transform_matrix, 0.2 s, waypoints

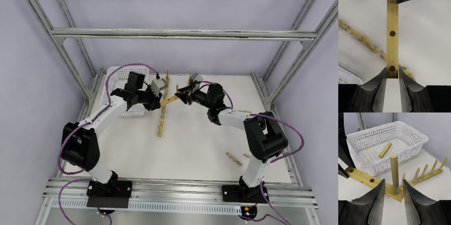R 418 4 225, 50 86 1, 86 -50 2, 26. L 364 100 193, 43 -65 -62, -84 -55 0, 17. Camera -181 15 928, 56 3 -83, 4 -100 -1
right matrix: -0.023 0.863 0.504 0.418 0.003 -0.504 0.864 0.004 1.000 0.022 0.009 0.225; gripper: 0.026
left matrix: 0.343 -0.835 0.429 0.364 -0.519 -0.550 -0.654 0.100 0.783 0.002 -0.623 0.193; gripper: 0.017

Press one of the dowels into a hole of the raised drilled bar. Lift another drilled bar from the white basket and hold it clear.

right matrix: -0.012 0.853 0.521 0.420 0.007 -0.521 0.854 0.002 1.000 0.014 0.000 0.223
left matrix: 0.344 -0.836 0.428 0.364 -0.521 -0.549 -0.653 0.100 0.781 0.002 -0.624 0.193; gripper: 0.000
